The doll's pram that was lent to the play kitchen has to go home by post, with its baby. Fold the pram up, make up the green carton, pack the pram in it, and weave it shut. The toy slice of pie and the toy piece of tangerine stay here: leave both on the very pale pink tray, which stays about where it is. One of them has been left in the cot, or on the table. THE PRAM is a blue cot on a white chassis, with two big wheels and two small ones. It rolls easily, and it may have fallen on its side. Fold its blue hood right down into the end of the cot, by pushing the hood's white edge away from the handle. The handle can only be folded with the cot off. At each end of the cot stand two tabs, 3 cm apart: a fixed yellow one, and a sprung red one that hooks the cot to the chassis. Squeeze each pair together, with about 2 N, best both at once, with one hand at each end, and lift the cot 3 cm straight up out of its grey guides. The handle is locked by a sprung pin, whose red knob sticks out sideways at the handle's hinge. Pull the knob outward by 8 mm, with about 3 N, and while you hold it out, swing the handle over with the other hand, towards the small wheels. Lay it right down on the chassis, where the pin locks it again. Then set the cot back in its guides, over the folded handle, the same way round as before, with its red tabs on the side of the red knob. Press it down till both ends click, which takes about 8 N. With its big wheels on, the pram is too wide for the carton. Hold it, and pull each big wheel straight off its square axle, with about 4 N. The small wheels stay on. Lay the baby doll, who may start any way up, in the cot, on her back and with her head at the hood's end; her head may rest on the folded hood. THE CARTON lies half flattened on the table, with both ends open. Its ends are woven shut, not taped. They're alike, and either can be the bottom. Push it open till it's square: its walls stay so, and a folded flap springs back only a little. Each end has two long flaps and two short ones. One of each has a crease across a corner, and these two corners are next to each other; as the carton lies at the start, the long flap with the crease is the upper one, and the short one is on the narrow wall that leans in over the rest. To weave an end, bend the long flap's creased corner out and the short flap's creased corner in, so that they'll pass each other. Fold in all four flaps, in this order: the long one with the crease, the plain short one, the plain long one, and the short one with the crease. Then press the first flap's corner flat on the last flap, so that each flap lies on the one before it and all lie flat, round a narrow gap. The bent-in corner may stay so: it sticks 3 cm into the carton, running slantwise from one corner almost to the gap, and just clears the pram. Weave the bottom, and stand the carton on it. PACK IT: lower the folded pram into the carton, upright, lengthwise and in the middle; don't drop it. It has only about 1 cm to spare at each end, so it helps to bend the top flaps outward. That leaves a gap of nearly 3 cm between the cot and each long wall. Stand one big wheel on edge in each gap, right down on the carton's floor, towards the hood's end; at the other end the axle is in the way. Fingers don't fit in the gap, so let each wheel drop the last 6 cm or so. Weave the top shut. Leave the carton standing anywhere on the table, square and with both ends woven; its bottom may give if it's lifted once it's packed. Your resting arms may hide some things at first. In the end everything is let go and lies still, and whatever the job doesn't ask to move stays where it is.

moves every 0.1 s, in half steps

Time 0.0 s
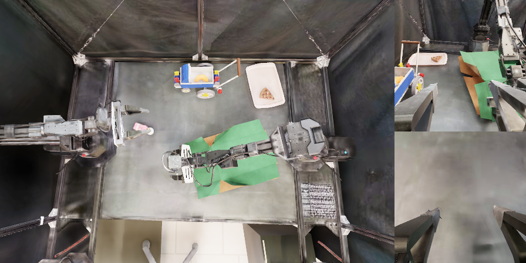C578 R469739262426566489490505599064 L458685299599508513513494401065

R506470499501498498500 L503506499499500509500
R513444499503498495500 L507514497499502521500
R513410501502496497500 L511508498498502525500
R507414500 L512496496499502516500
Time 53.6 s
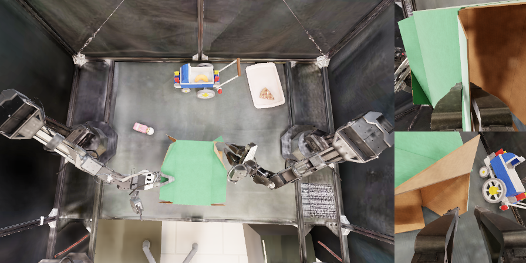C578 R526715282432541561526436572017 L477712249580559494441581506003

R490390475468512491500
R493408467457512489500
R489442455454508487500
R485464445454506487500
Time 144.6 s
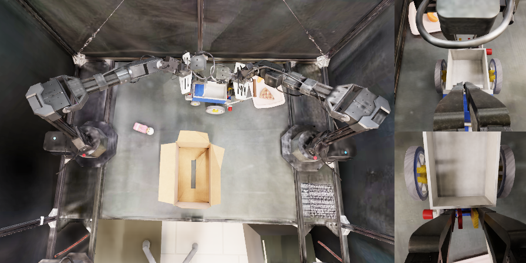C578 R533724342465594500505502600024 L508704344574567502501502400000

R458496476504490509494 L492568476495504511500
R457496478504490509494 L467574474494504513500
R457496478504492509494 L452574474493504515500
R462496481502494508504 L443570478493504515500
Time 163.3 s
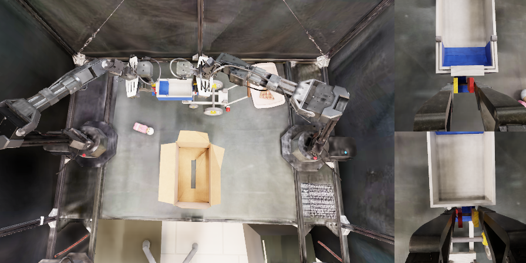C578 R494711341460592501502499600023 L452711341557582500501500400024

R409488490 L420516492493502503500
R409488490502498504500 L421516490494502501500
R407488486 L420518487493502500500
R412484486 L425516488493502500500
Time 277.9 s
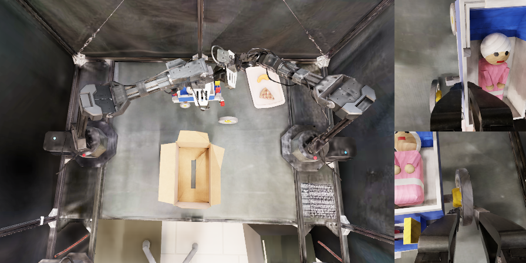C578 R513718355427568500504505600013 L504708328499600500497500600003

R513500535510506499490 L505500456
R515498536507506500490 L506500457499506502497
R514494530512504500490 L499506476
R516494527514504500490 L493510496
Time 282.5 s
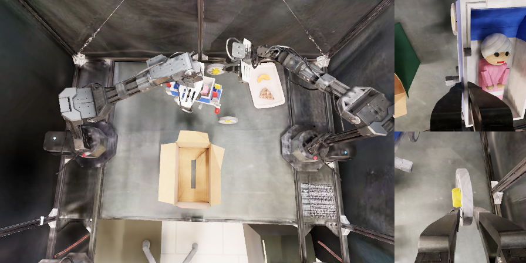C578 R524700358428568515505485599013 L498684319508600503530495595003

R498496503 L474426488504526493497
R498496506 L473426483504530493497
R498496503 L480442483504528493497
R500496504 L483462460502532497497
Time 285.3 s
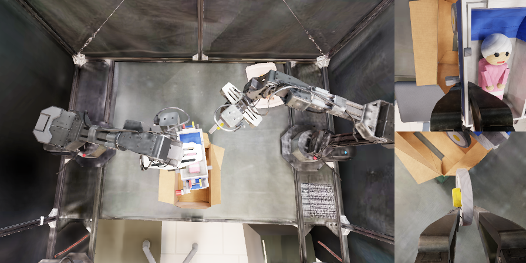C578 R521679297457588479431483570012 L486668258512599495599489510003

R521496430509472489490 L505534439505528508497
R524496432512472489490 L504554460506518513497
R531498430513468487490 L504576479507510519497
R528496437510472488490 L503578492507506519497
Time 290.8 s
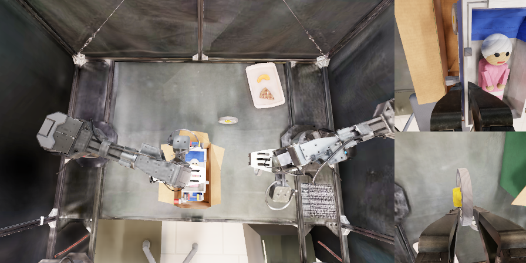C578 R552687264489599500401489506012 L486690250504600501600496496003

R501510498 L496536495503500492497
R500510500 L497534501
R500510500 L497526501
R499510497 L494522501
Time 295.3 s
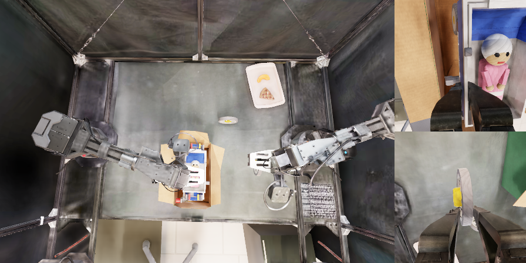C578 R552688264490600500401490505012 L487700250508600502600492497003

L491516504
L490518505
L493526503
L491532504497500501497
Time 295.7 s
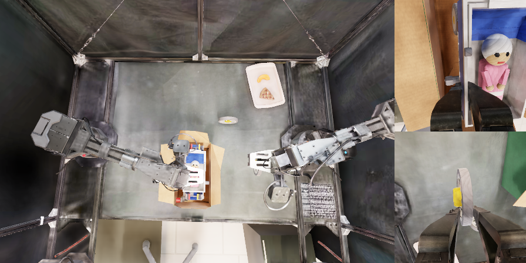C578 R552688264490600500401490505012 L487704250508600502600492496003

L493538503
L494538506498498503497
L495546508498498506497
L493554507497498508497
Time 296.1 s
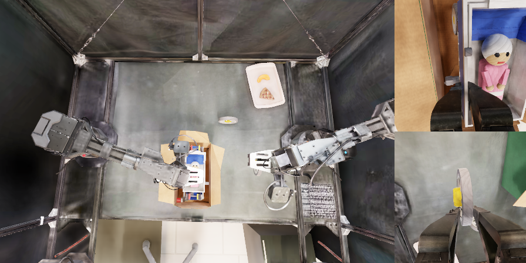C578 R552688264490600500401490505012 L487710249508600500600492497003

L495566508499498509497
L493564507499498509497
L493548507500498507497
L493540507500500507497
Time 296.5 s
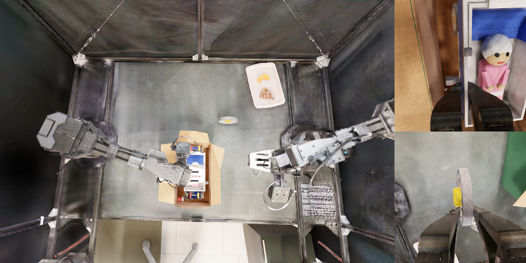C578 R552688264490600500401490505012 L487717249506600499600494498003

L493540507500500507497
L491534506500500507497
L492532509
L491530506
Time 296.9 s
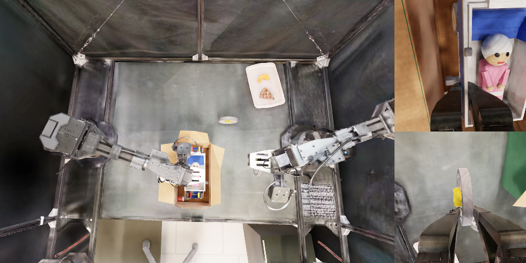C578 R552688264490600500401490505012 L487721249504600499600496498003

L491530506
L491530506
L490530508
L490532508
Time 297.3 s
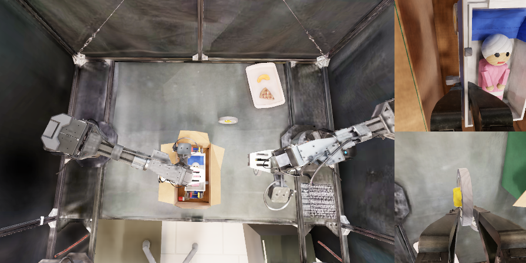C578 R552688264490600500401490505012 L487723249504600499600496498003

L492526509
L490522508500500507497
L487520509500500507497
L490520508500500507497
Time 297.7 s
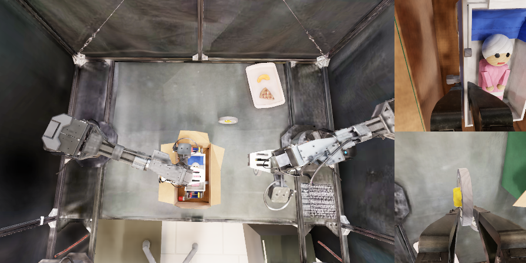C578 R552688264490600500401490505012 L487724249504600499600496498003

L490518508
L490516508
L490516508
L490516508
L488514507500502504497
L490514505
L490514505
L488514507
L490514505
L488514507
L488514507
L488514507
L488514507
L488512507
L490512505
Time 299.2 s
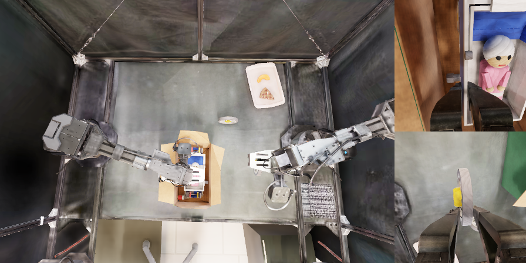C578 R552688264490600500401490505012 L486725250504600499600496497003

L495506504
L495506504
L493508503
L492506505
L493506503
L493504503
L495506504
L495506504
L495508504
L493506503
L492506505
L493506503
L494504501
L495506504
L493506503
L495494504
L494484506
L487490506
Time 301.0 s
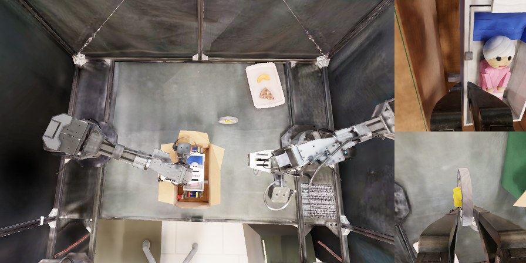C578 R552688264490600500401490505012 L485725250502600499600498498003

L483498504501498503497
L486498503
L489506502
L492512502
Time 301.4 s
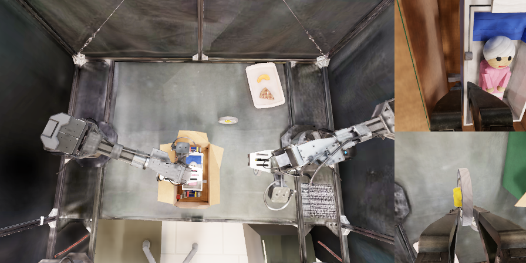C578 R552688264490600500401490505012 L484726250502600499600498498003

L493514503503500502497
L492514502
L493514500
L493512503
L492514502
L497510501502500501497
L501504498500500500497
L501504498
hold
L499504497
L500504500
hold
L499504497
L501504498
L499504497
L499504497500500500514
L501504498500500500510
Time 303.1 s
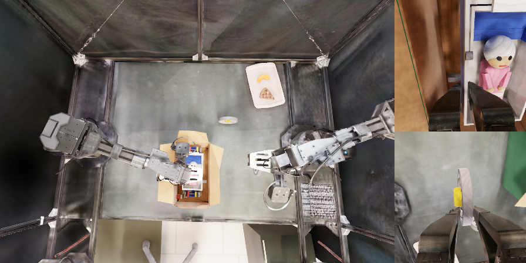C578 R552688264490600500401490505012 L485726250502600499600498498009

L498504499500500500507
L498504499
L498504499
L498504499
L497504501
hold
L499460497
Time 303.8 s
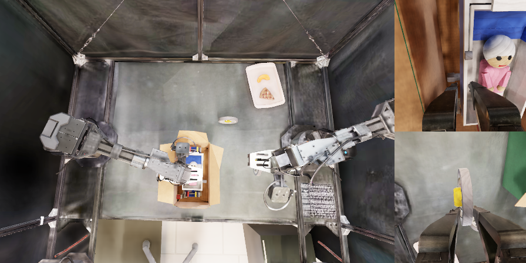C578 R552688264490600500401490505012 L484725250502600499600498498013

L500418496
L504386493
L503372495
L502370494499500494500
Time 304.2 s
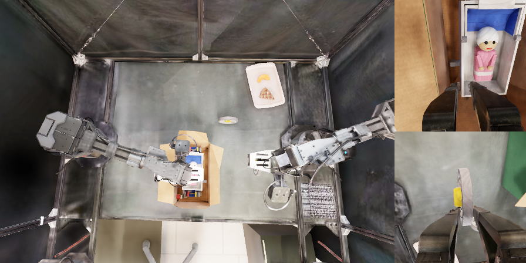C578 R552688264490600500401490505012 L485710250500600499600500498013

L499370494499500494500
L500412493
L502450494
L500478496
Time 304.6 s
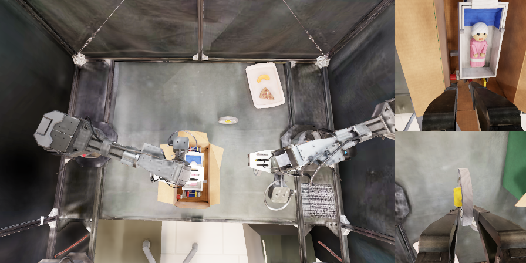C578 R552688264490600500401490505012 L485698250501600499600499498013

L498486499
L498488499
L497490498
L498490496
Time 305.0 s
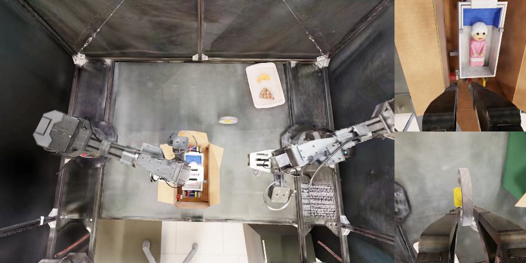C578 R552688264490600500401490505012 L485698250502600499600498498013

L497490498
L497492498
L497494498
L498494496
L498494496
L498496496
L498494499
L498492499
L498494496
L498496496
L498496496
L498492499
L498496499
L498492496
L498494496
L498494496
L498494496
L498494496
L497494498
L498492499
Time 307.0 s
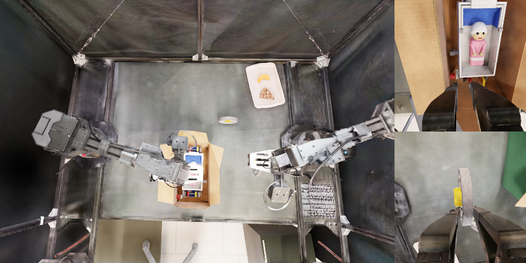C578 R552688264490600500401490505012 L484697251502600499600498498013

L498496499
hold
L498496496
L483474501500500500508
L467448507500500500508
L456430510501500498505
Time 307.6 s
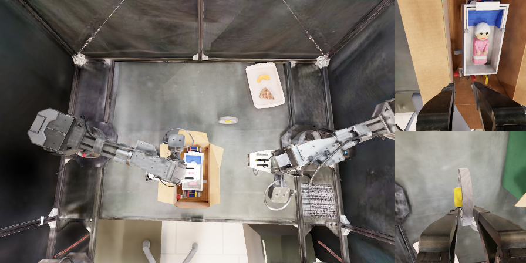C578 R552688264490600500401490505012 L481692252502600499600498498020

L465442506
L462444511501502498506
L459442516500504500506
L448434522500506500500
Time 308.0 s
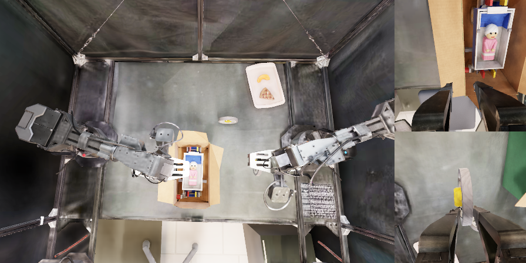C578 R552688264490600500401490505012 L473683254501600499600499497026

L466454516
L490460522499518494507
L509464534498534492507
L531480544498540492505
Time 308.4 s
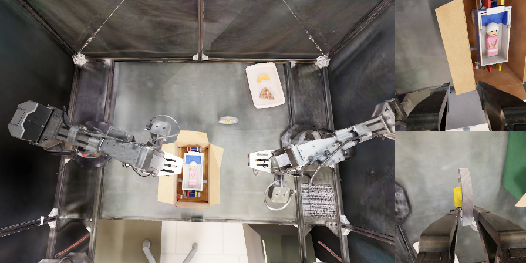C578 R552688264490600500401490505012 L471676259503600498598496481033

L547502545500540493500
L557516541500542493500
L561524539502542494500
L560524543503542492500
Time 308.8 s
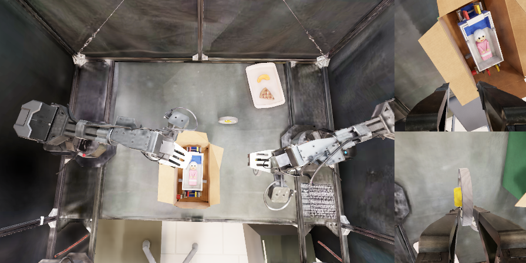C578 R552688264490600500401490505012 L478678266507600496589492455034

L556524546503542492500
L557526548503542492500
L558526551505542492500
L557524555505542492500
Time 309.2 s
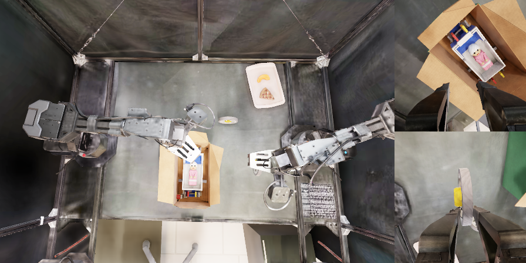C578 R552688264490600500401490505012 L486682274511599496572489432034

L555522554505542492500
L555522559506542490500
L554524561506540490500
L551524561509540489500
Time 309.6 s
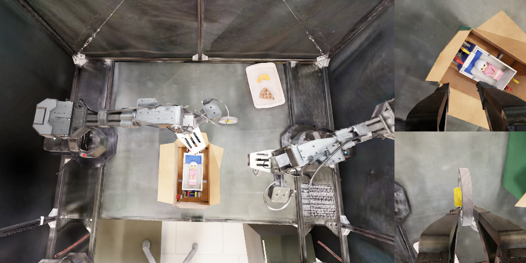C578 R552688264490600500401490505012 L494686284515599496550489414034

L552524564509540489500
R476480497 L544520557508536491500
R453462496501502498490 L540516549507530493500
R435448494499502497490 L535512546507526493500
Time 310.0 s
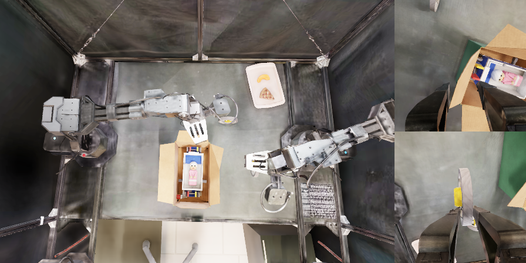C578 R548684262491600501401491505012 L500689293518598497529492405034

R449458498 L528510534504518493500
R444460502499502497490 L528510534504518493500
R436458504500502496490 L529512540506522494500
R427454506499504494490 L530516545507524493500
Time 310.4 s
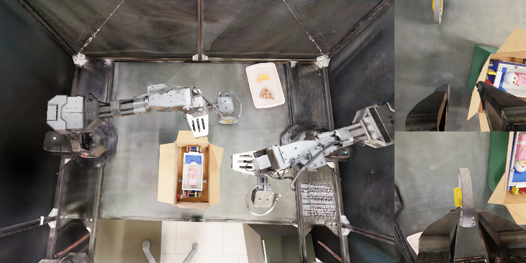C578 R538677262494600501400494506012 L503691299520598497515494401034

R446466506 L527512536506516494500
R441478510499504494490 L538522536506514494500
R430484510499502494490 L549534538506518494500
R419488512500502493490 L559542545507522493500
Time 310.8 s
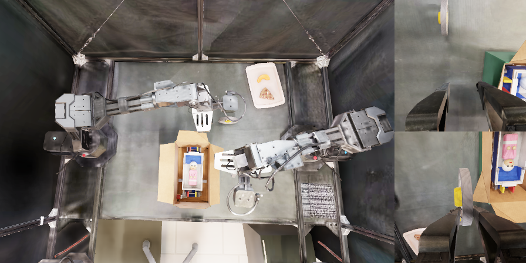C578 R527674262499600501400499507012 L508696305522598498503498400034

R443492511 L543528537503514495500
R446504513499502497490 L546534525502506497500
R438514515498502496490 L557542518
R428522520499502494490 L566552519502504494500
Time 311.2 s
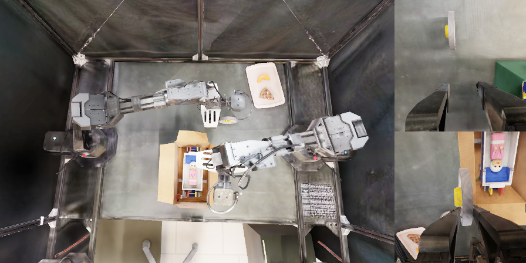C578 R516677264503600501400503508012 L516703309522597499498499400034

R451512516 L550534515502504494500
R464518515498502499490 L546536513
R467530515 L550546515
R466536516497500501490 L554554513
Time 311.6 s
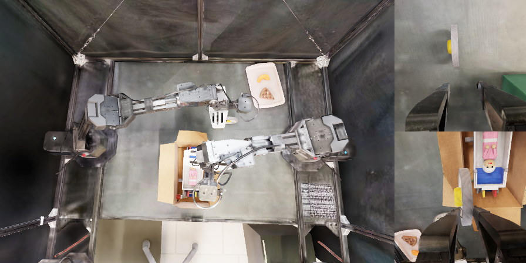C578 R509683265506600501400506508012 L523712310523597499497500400034

R473526516 L544540514
R488526511498502499490 L529516511
R495526508 L517500506
R501530506 L512494508
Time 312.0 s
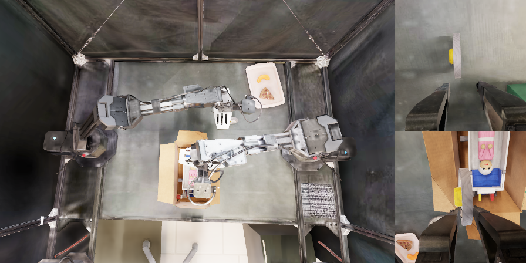C578 R506689266507600500401507508012 L526716311523597499497500400034

R501524506 L510492506
R503518507 L510494506
R503508507 L510494506
R503496507 L510494506
